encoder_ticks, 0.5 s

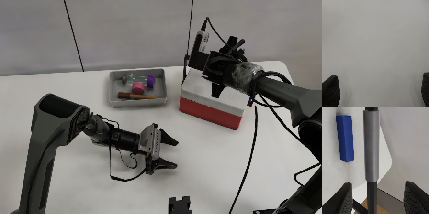R joints 35 94 -70 -50 57 -4, 395 -216 245, 63 -34 -70, 61 -34 72, 44. L joints -28 133 -56 79 -61 -19, 246 -53 36, -16 -89 -42, -98 18 1, 71. Camera -211 34 919, 58 -6 -81, -10 -99 0
2445,3114,1248,1474,2700,2002,44,1724,3563,1407,2949,1359,1829,71

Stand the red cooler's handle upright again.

done
